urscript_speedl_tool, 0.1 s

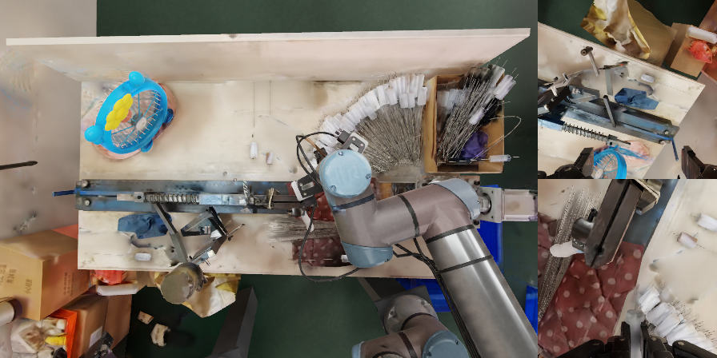R 111 789 9, 5 100 0, -40 2 92, 12. L -365 550 -303, -14 89 43, -94 1 -34, 87. Camera 965, -5 100 0, 100 5 0

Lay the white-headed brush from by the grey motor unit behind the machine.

speedl(in_tool([0.076, 0.109, 0.099, -0.01, 0.07, -1.37]), a=5) # right
rq_move(254) # right
speedl(in_tool([0.000, 0.000, 0.000, 0.00, 0.00, 0.00]), a=5) # left
rq_move(1) # left
